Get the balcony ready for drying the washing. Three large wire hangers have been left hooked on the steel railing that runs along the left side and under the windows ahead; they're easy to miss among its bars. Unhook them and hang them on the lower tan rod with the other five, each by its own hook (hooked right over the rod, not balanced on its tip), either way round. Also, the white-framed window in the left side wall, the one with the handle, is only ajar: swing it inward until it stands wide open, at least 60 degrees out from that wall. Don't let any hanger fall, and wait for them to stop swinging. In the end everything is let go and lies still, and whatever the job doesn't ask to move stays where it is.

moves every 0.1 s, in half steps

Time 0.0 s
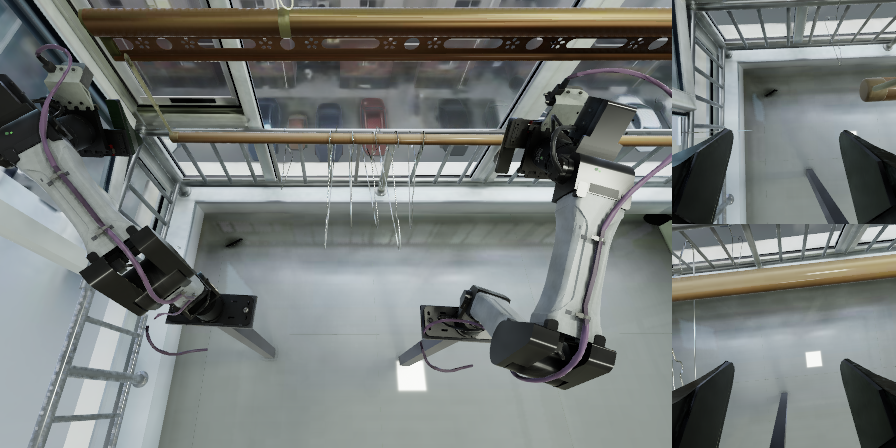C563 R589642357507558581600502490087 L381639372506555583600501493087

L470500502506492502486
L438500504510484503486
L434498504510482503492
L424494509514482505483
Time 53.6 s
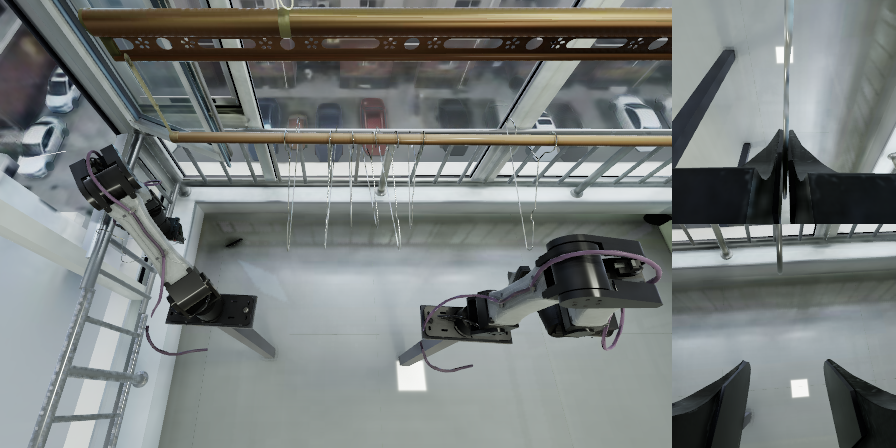C563 R617717321509542590600496492060 L364765369484599498507503600003

L590400444484514477498
L598398439486518475498
L600396437486522475498
L600396435488526477498
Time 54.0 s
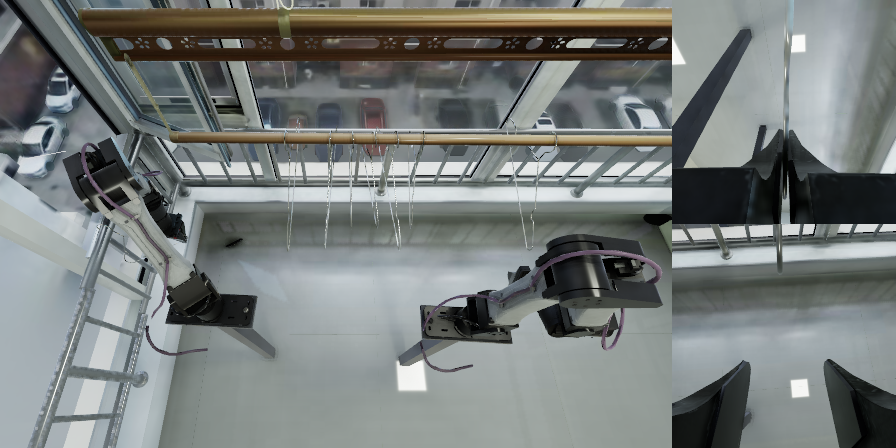C563 R617717321509542590600496492060 L374748362487599494512507599003

L602398433491530479498
L605402429491536483498
L607404427493538484498
L611410426495542488498
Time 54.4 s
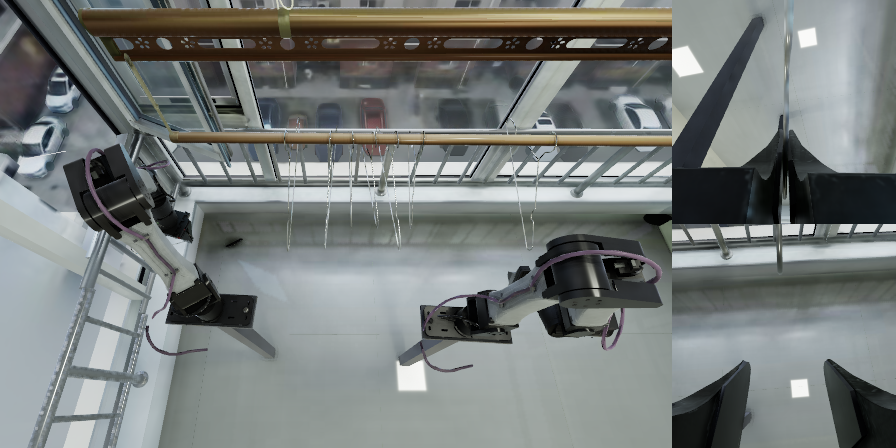C563 R617717321509542590600496492060 L387730353487599497528507596003

L613414424495542490498
L617422424496544494498
L617428422496544496498
L609442424496540498498
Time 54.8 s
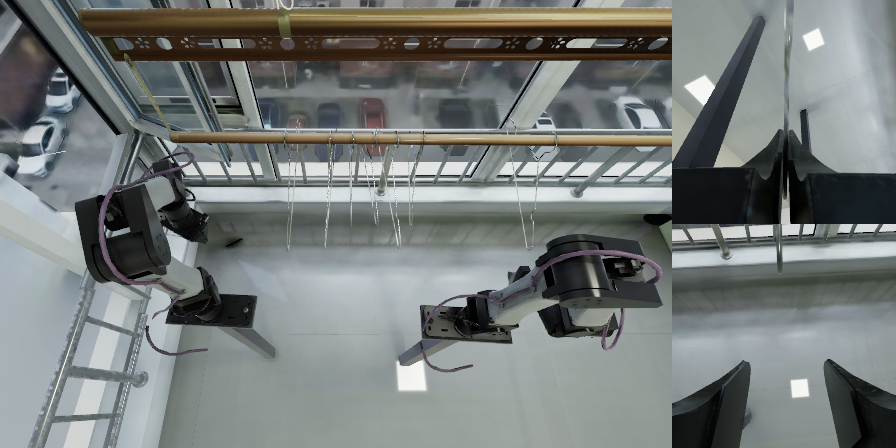C563 R617717321509542590600496492060 L404716347484598508551501586003

L595456425494534500498
L579466428492528503498
L572472431494526506498
L570472435499524510498
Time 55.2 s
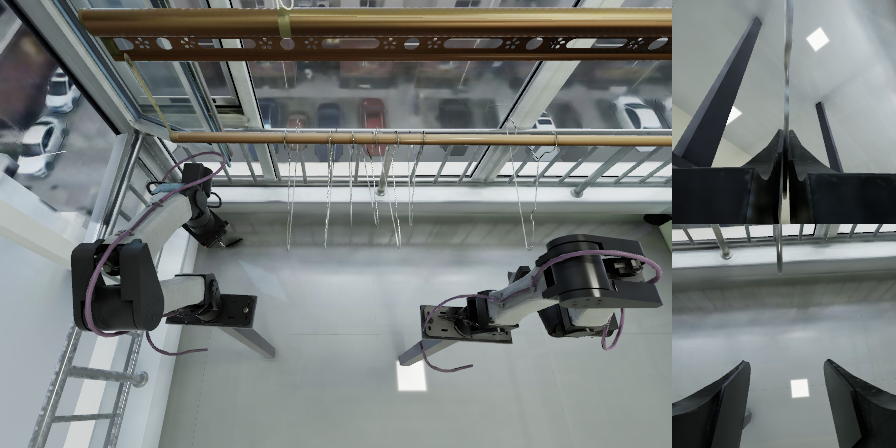C563 R617717321509542590600496492060 L419709340485597517568497574002

L568474439503526512498
L566478441505524514498
L560484442509522515498
L554488442513522517498
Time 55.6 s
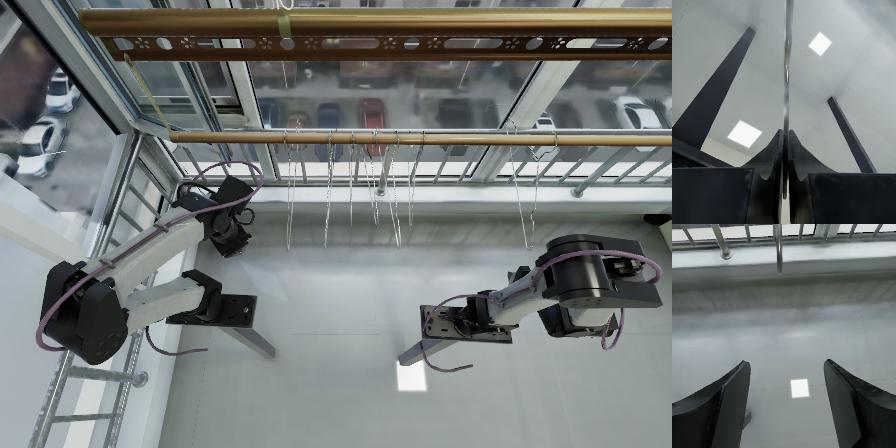C563 R617717321509542590600496492060 L434705334487595529583494556002

L547492447521520519498
L539494453527518518498
L512498471521504515498
L503500478525502516498
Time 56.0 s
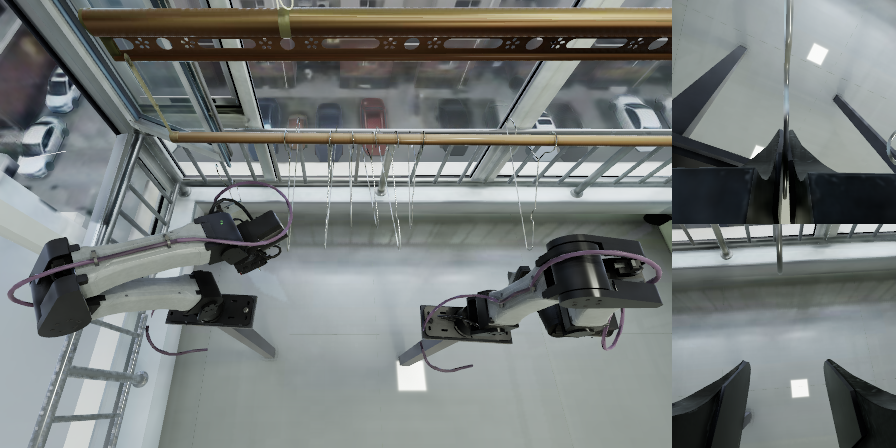C563 R617717321509542590600496492060 L445703326491590543591490540002

L499502482527504518498
L499504480523508518498
L493502490529508518498
L488498499537508520498
